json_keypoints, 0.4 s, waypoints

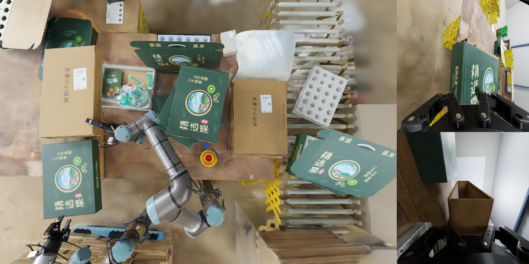R 791 186 342, 62 78 0, 2 -1 100, 77. L 309 506 313, 70 -10 -71, 70 -11 70, 55. Camera 448 -354 1225, 8 -3 -100, -34 -94 0
{"right": {"points": [716.8, 91.8, 342.4, 790.4, 186.3, 293.2, 792.2, 185.4, 390.3]}, "left": {"points": [225.8, 518.6, 398.1, 335.6, 502.2, 339.3, 283.4, 510.6, 286.8]}}

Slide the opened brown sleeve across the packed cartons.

{"right": {"points": [749.5, 151.2, 289.4, 823.8, 245.3, 260.8, 824.7, 244.8, 317.2]}, "left": {"points": [225.7, 516.4, 349.3, 336.0, 500.3, 291.1, 283.3, 508.4, 237.8]}}
